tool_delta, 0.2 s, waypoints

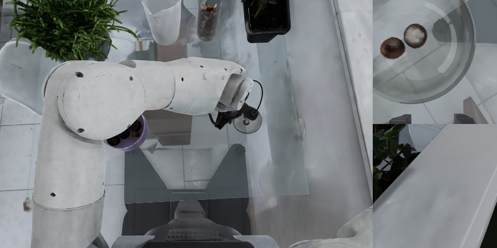R 514 446 404, -41 56 72, 87 -1 49, 80. L 146 754 207, 23 97 -1, -52 11 -84, 25. Camera 855, 0 97 22, 100 0 0

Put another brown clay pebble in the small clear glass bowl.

L474522489503500495499
